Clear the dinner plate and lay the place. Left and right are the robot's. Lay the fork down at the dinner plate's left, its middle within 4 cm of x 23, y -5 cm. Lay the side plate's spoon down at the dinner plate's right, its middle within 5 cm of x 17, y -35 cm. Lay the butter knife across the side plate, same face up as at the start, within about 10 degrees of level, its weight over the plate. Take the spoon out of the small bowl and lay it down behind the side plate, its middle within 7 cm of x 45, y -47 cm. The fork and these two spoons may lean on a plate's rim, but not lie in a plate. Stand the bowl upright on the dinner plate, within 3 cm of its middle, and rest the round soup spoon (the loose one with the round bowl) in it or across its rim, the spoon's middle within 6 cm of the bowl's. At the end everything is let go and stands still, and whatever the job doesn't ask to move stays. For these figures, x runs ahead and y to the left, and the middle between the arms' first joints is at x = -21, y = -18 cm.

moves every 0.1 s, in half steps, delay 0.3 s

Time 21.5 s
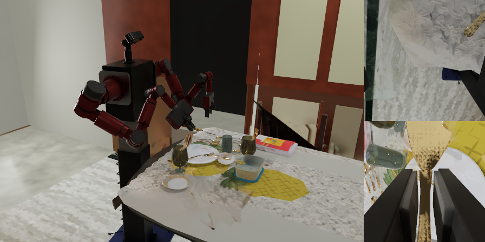C520 R516663659562578508443552436011e444661624 L551690793502600499467499406078e510670810

R492480486502504495500
R492478486502502493500
R494488489
R499496496e497506510
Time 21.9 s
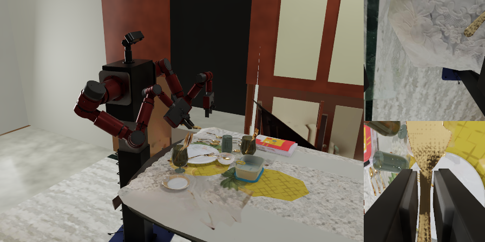C520 R514659656565575508444555438011e444662623 L551690793502600499467499406078e510670810

Re496506512
hold
hold
hold
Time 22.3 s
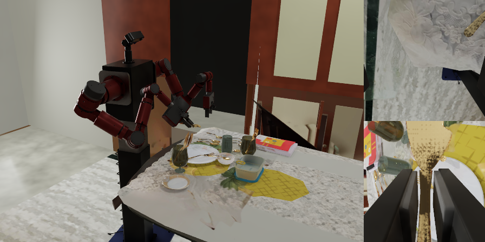C520 R514657654567574508445557439011e443662623 L551690793502600499467499406078e510670810

R504498494504504499500e498502501
R513490478507510497500e498504505
R526484456511520496500e500504511
R535480433517528494500e499506515
R538484413521536494500e496508519
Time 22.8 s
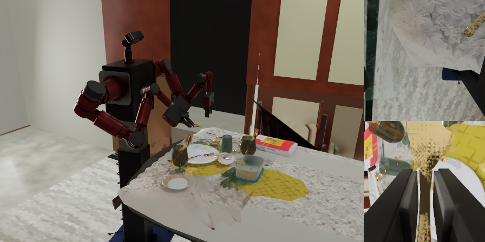C520 R514656653568573508444559442011e443662624 L551690793502600499467499406078e510670810

R536496397522542496500e498508524
R526514383523546500500e495510527
R513538377523548504500e495510532
R497562379523548509500e494510534
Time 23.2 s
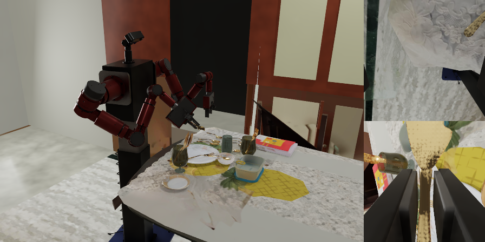C520 R522652636572569500435568465011e443664627 L551690793502600499467499406078e510670810

R482586389521546516500e493510537
R468604405519542521500e493508537
R456614425517536523500e493508537
R447618445514530527500e493506537
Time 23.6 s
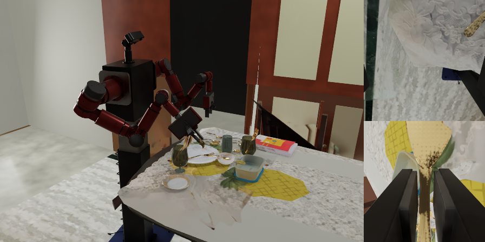C520 R524662609566573485426567502011e442666634 L551690793502600499467499406078e510670810

R445614467512524527500e492504535
R447602484510518526500e492504531
R453584494509514522500e493502526
R464560501506508517500e494502519
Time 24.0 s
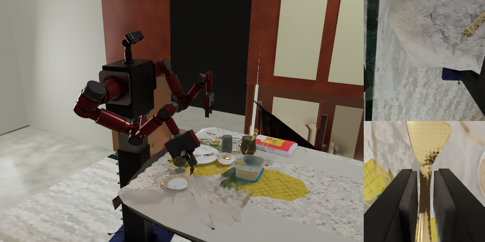C520 R513687592546586478419551530011e440667641 L551690793502600499467499406078e510670810

R480534503504504509500e496500512
R493512503e498500505
hold
hold
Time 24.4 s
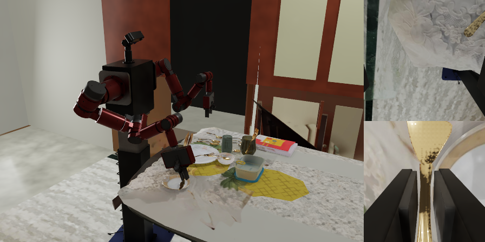C520 R504703591531593479416537540011e439668646 L551690793502600499467499406078e510670810

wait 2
R491506505495494508500
R481510512491488516500
R486508509493490511500
R488508509493490511500e487512488
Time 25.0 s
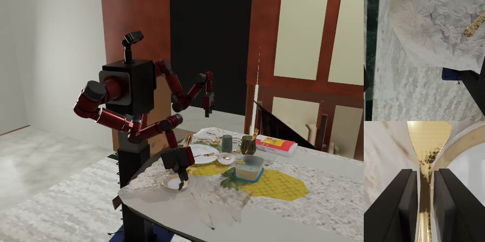C520 R503704591529593479415535539011e439668647 L551690793502600499467499406078e510670810

R481512512489488517500e484516485
R484508504492492512500
R486508508493492511500
R481512512489488517500
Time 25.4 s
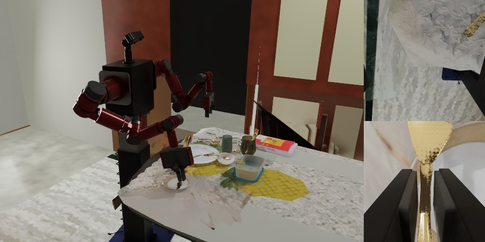C520 R500706594521595476409528530011e437669646 L551690793502600499467499406078e510670810

R486508509493492511500
R486508509493490511500e488510485
R481510512489486517500e485512484
R484508504492492512500
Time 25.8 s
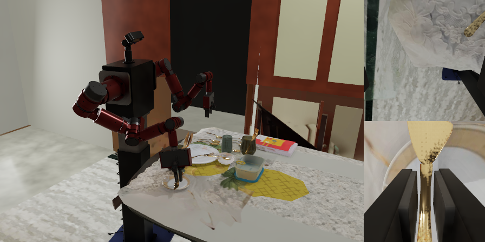C520 R496708596513595471405520522011e435671646 L551690793502600499467499406078e510670810

R494510502
R498514501
R499512498
R499508498e495506481
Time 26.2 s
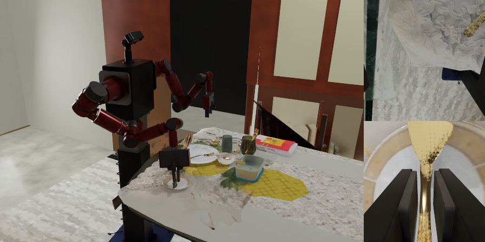C520 R494710597508594467402513515011e433672645 L551690793502600499467499406078e510670810

R500504500501500502514e497506482
R498500494498500501507
hold
hold
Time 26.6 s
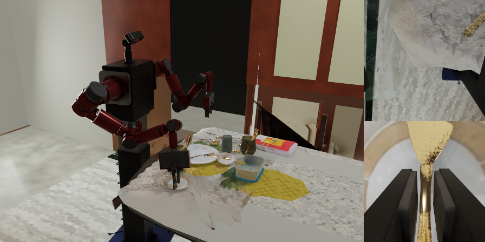C520 R494712598507594467402513515015e432673643 L551690793502600499467499406078e510670810

hold
hold
hold
R500488500
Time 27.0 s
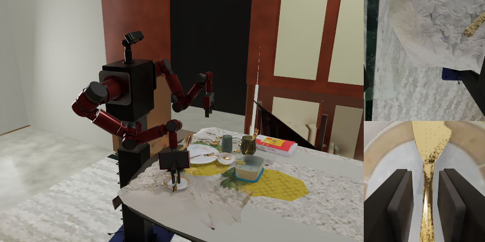C520 R494712597507594466402513515017e432673643 L551690793502600499467499406078e510670810

R500476500
R503480501
R509484496503498503500
R516482492504496505500e527486469
R519478488502496506500e527484464
R511484489
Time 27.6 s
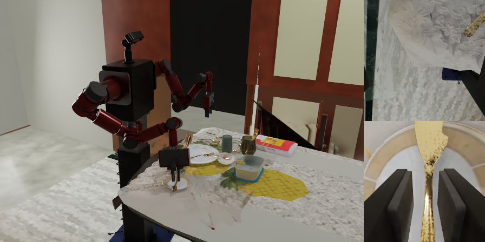C520 R494708597507594467402512515017e433672642 L551690793502600499467499406078e510670810

R512484491501498502500
R514480492504496505500
R515476490504496505500
R515474490504496505500
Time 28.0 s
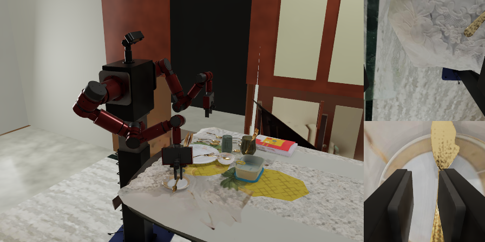C520 R497705596504595469401508512017e438669637 L551690793502600499467499406078e510670810

R514476492504496505500
R511484494
R509484495503498501529
R509478495504498505529
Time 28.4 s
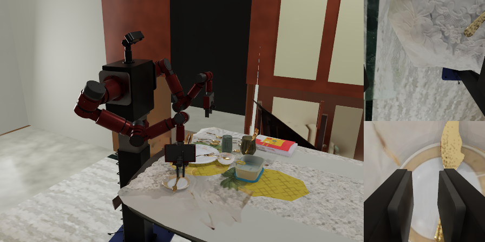C520 R499700594501596472401503509017e443665633 L551690793502600499467499406078e510670810

R510472492504498505513e519476471
R512472491504496505500e519476471
R509478490
R509478495503496503500
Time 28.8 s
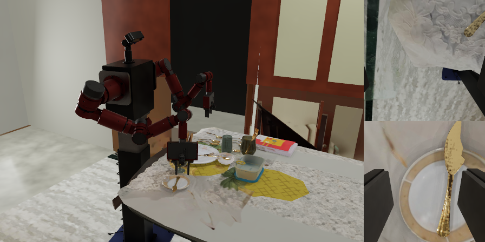C520 R501696593498597475400500508047e447661631 L551690793502600499467499406078e510670810

R507474495506496504500
R507476495
R505488496
hold
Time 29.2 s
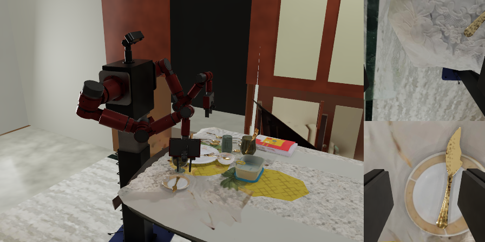C520 R503691592496597478400497505047e450656627 L551690793502600499467499406078e510670810

hold
hold
hold
R505498502500494500500e500498500
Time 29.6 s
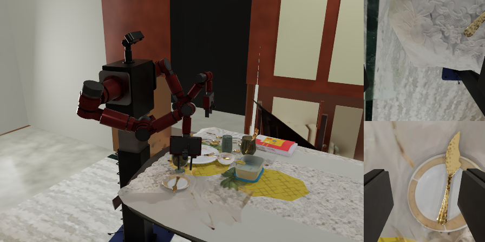C520 R503689591496597478400497505047e452654625 L551690793502600499467499406078e510670810

R521494511499484498500e502496499
R542488520495470493500e503492501
R559482531491456493500e503490503
R571480546489446493500e508486503
R578476560488438492500e508484503
R580478577486430492500e507482506
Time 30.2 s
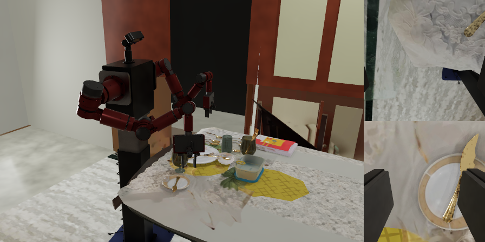C520 R510687595503597476401500487047e453653626 L551690793502600499467499406078e510670810

R576486589483426496500e508480510
R569494598482424498500e509478512
R559502606481424501500e509478512
R545512607480426503500e508478514
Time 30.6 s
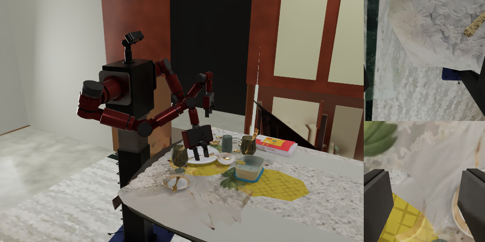C520 R528683610522594474420501439047e454649627 L551690793502600499467499406078e510670810

R533522603481430505500e508482514
R522530597483436506500e506482515
R513534585483442506500e506486515
R506536573485450506500e504488516
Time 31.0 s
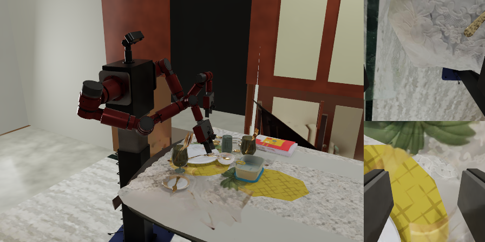C520 R540685634535591478468490406047e456645629 L551690793502600499467499406078e510670810

R500534558487458505500e503490514
R497530544489466506500e502492512
R499522530493476505500e502492510
R500512517496488501500e502496506
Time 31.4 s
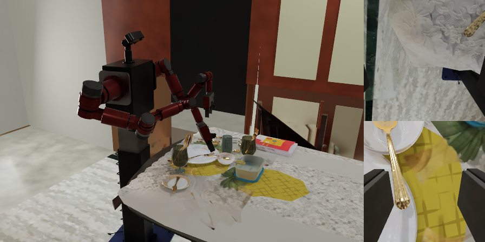C520 R543692652539591485510479403047e456642632 L551690793502600499467499406078e510670810

R500504504e501498502
hold
hold
hold
